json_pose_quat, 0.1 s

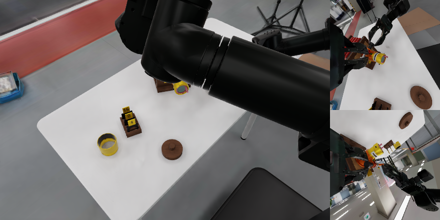R 535 -62 163, 64 76 -8, 41 -25 88, 28. L 546 29 192, 13 -49 -86, 25 86 -45, 10. Camera 73 535 789, 45 -44 -77, -70 -71 0
{"right": {"position": [0.535, -0.062, 0.163], "rotation": [0.070, 0.411, 0.609, 0.675], "gripper": 0.028}, "left": {"position": [0.546, 0.029, 0.192], "rotation": [0.092, 0.105, 0.959, -0.245], "gripper": 0.010}}

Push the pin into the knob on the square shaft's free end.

{"right": {"position": [0.536, -0.062, 0.163], "gripper": 0.000}, "left": {"position": [0.550, 0.027, 0.189], "gripper": 0.000}}
